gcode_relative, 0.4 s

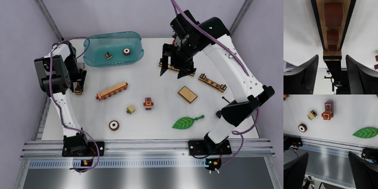R 240 -98 297, 22 29 -93, -1 -95 -30, 73. L 328 386 31, -27 -2 -96, 2 -100 1, 51. Camera -165 17 872, 48 0 -88, -1 -100 -1

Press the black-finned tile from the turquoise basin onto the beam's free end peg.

T1 G91 G1 X0.0 Y0.0 Z0.0 A0.0 B0.0 C0.0 S74.1
T2 G91 G1 X0.3 Y-0.4 Z0.2 A0.0 B0.0 C0.0 S51.8
